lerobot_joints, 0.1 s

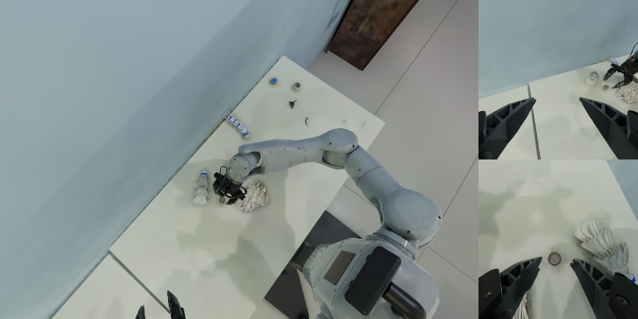R joints -33 -63 18 -81 19 36 53, 441 45 42, 1 54 -84, 100 -1 1, 56. L joints 130 -42 -151 -119 -37 51 -50, 358 416 246, 75 -29 -59, -36 -93 1, 79. Camera 316 88 1045, 17 -20 -96, -76 -65 0
{"right_j1.pos": -33.0, "right_j2.pos": -63.3, "right_j3.pos": 18.4, "right_j4.pos": -81.1, "right_j5.pos": 18.6, "right_j6.pos": 35.8, "right_j7.pos": 52.8, "right_grip.pos": 70, "left_j1.pos": 129.6, "left_j2.pos": -42.3, "left_j3.pos": -150.9, "left_j4.pos": -119.0, "left_j5.pos": -37.3, "left_j6.pos": 51.4, "left_j7.pos": -49.8, "left_grip.pos": 100}

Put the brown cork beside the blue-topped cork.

{"right_j1.pos": -34.5, "right_j2.pos": -66.2, "right_j3.pos": 17.5, "right_j4.pos": -77.8, "right_j5.pos": 18.1, "right_j6.pos": 34.5, "right_j7.pos": 51.3, "right_grip.pos": 66, "left_j1.pos": 129.6, "left_j2.pos": -42.3, "left_j3.pos": -150.9, "left_j4.pos": -119.0, "left_j5.pos": -37.3, "left_j6.pos": 51.4, "left_j7.pos": -49.8, "left_grip.pos": 100}
